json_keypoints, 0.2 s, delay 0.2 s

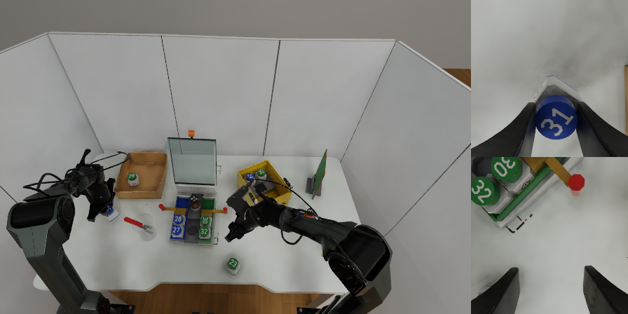R 274 -67 131, 25 28 -92, 73 -69 -1, 51. L 349 418 93, 2 14 -99, 99 -13 0, 32. Camera -103 -45 923, 65 -1 -76, 1 -100 2
{"right": {"points": [244.0, -100.6, 241.8, 248.6, -42.3, 131.2, 300.1, -90.9, 130.4]}, "left": {"points": [347.0, 400.3, 211.7, 375.4, 414.2, 93.0, 323.4, 420.9, 92.9]}}

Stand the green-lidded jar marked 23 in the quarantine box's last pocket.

{"right": {"points": [191.5, -96.2, 227.8, 191.2, -38.0, 116.9, 246.9, -83.0, 116.3]}, "left": {"points": [347.0, 400.5, 211.9, 359.3, 416.5, 93.2, 339.5, 419.0, 93.2]}}
